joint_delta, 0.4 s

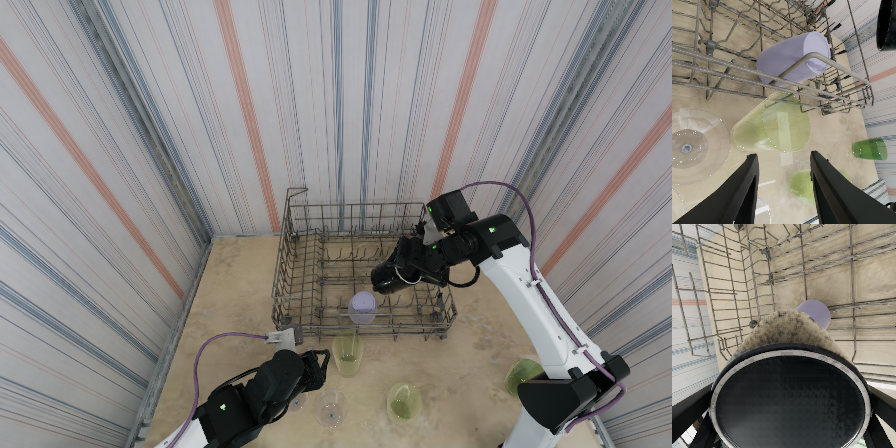R joints 23 103 122 -80 -20 39, 354 -100 317, 28 49 -83, -12 -84 -53, 83. L joints -53 47 38 -26 -13 -59, 202 99 206, 66 -50 -57, -5 -78 62, 34. Camera -57 44 898, 70 2 -72, -1 -100 -3

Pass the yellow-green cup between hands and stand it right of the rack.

R534604595401724464459 L417656624328346518501
